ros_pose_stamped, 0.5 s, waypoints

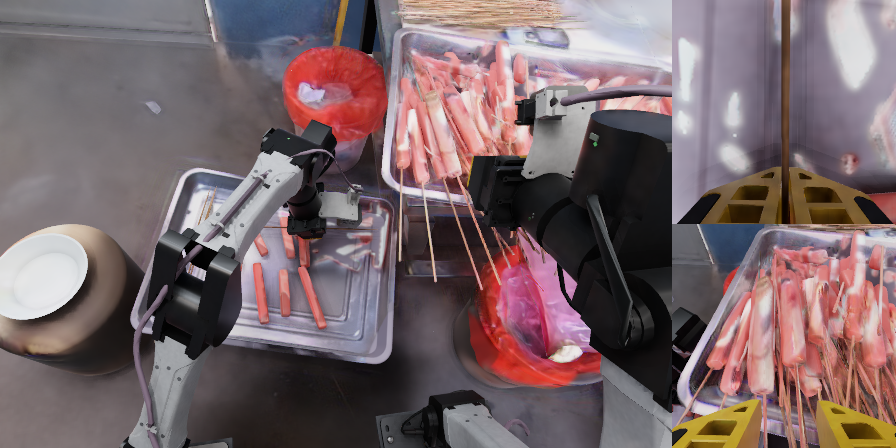R 247 -238 636, 86 -5 -52, -6 -100 0, 27. L 381 -53 270, -4 -20 -98, -99 13 2, 1. Camera -3 4 996, 47 -12 -87, -14 -99 6
right_pose: {position: {x: 0.2473, y: -0.2381, z: 0.6359}, orientation: {x: 0.870, y: -0.028, z: 0.492, w: 0.014}}
right_gripper: {position: 0.0267}
left_pose: {position: {x: 0.3812, y: -0.0532, z: 0.2698}, orientation: {x: 0.658, y: -0.746, z: 0.061, w: 0.083}}
left_gripper: {position: 0.0010}

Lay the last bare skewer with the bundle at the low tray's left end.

right_gripper: {position: 0.0275}
left_pose: {position: {x: 0.3832, y: -0.0537, z: 0.3090}, orientation: {x: 0.658, y: -0.746, z: 0.060, w: 0.080}}
left_gripper: {position: 0.0000}
